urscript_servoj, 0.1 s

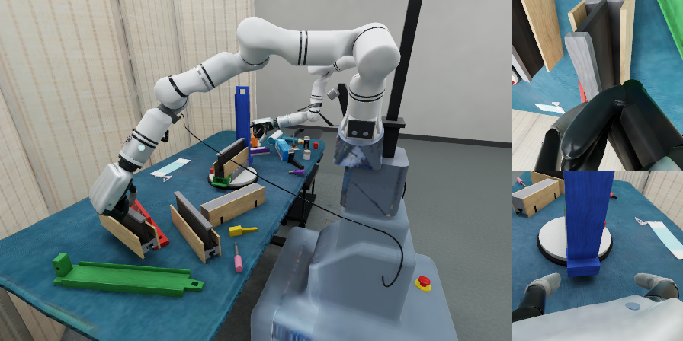R joints 50 -84 -14 -75 -50 68 38, 479 -235 117, 24 85 -46, 97 -20 14, 86, tips -5 74 142, -12 148 152, -15 87 76, -34 79 72, -51 80 66. L joints -75 -81 59 -32 -8 -26 -48, 524 496 133, 33 -49 -81, 42 84 -34, 17, tips 1 94 119, 21 115 148, 21 87 84, 37 78 73, 54 80 67. Camera 1 906 486, 34 -85 -40, -93 -37 -1
servoj([0.8715, -1.4744, -0.2387, -1.3020, -0.8692, 1.1795, 0.6547]) # right
rq_move(43) # right
set_thumb([-0.005, 0.074, 0.142]) # right
set_index([-0.012, 0.148, 0.152]) # right
set_middle([-0.015, 0.087, 0.076]) # right
set_ring([-0.034, 0.079, 0.072]) # right
set_little([-0.051, 0.080, 0.066]) # right
servoj([-1.3084, -1.4062, 1.0274, -0.5658, -0.1445, -0.4594, -0.8409]) # left
rq_move(213) # left
set_thumb([0.001, 0.094, 0.119]) # left
set_index([0.021, 0.115, 0.148]) # left
set_middle([0.021, 0.087, 0.084]) # left
set_ring([0.037, 0.078, 0.073]) # left
set_little([0.054, 0.080, 0.067]) # left

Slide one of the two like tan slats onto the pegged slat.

rq_move(29) # right
set_thumb([-0.005, 0.074, 0.141]) # right
servoj([-1.3200, -1.3867, 1.0269, -0.5799, -0.1418, -0.4508, -0.8366]) # left
rq_move(255) # left
set_index([0.021, 0.114, 0.147]) # left
set_ring([0.037, 0.078, 0.072]) # left
